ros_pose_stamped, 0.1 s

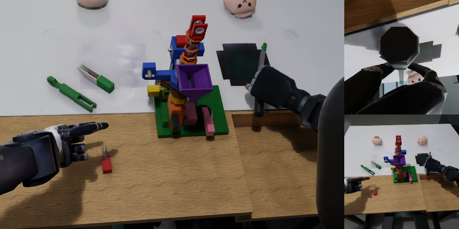R 595 -191 45, 71 -14 -69, 27 96 8, 9, tips -3 99 166, -3 129 181, -16 93 120, -33 96 122, -55 97 120. L 417 216 157, 43 -88 -19, 49 41 -77, 47, tips -1 104 160, -1 174 167, 8 104 106, 27 105 107, 46 109 110. Camera 3 195 849, 53 -16 -83, -9 -99 13
right_pose: {position: {x: 0.5950, y: -0.1914, z: 0.0455}, orientation: {x: 0.142, y: 0.908, z: -0.017, w: 0.394}}
right_gripper: {position: 0.0090}
right_thumb: {thumb_x: -0.0034, thumb_y: 0.0995, thumb_z: 0.1663}
right_index: {index_x: -0.0034, index_y: 0.1294, index_z: 0.1815}
right_middle: {middle_x: -0.0155, middle_y: 0.0931, middle_z: 0.1200}
right_ring: {ring_x: -0.0333, ring_y: 0.0956, ring_z: 0.1222}
right_little: {little_x: -0.0548, little_y: 0.0967, little_z: 0.1196}
left_pose: {position: {x: 0.4175, y: 0.2161, z: 0.1569}, orientation: {x: 0.082, y: 0.768, z: -0.539, w: 0.336}}
left_gripper: {position: 0.0473}
left_thumb: {thumb_x: -0.0008, thumb_y: 0.1040, thumb_z: 0.1599}
left_index: {index_x: -0.0011, index_y: 0.1740, index_z: 0.1669}
left_middle: {middle_x: 0.0084, middle_y: 0.1037, middle_z: 0.1062}
left_ring: {ring_x: 0.0271, ring_y: 0.1048, ring_z: 0.1069}
left_little: {little_x: 0.0457, little_y: 0.1091, little_z: 0.1095}

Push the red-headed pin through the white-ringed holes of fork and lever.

right_pose: {position: {x: 0.5933, y: -0.1832, z: 0.0876}, orientation: {x: 0.185, y: 0.920, z: 0.034, w: 0.344}}
right_gripper: {position: 0.0000}
right_thumb: {thumb_x: -0.0034, thumb_y: 0.0987, thumb_z: 0.1667}
left_pose: {position: {x: 0.4174, y: 0.2162, z: 0.1567}, orientation: {x: 0.082, y: 0.768, z: -0.539, w: 0.336}}
left_gripper: {position: 0.0507}
left_thumb: {thumb_x: -0.0007, thumb_y: 0.1042, thumb_z: 0.1599}
left_index: {index_x: -0.0010, index_y: 0.1734, index_z: 0.1670}
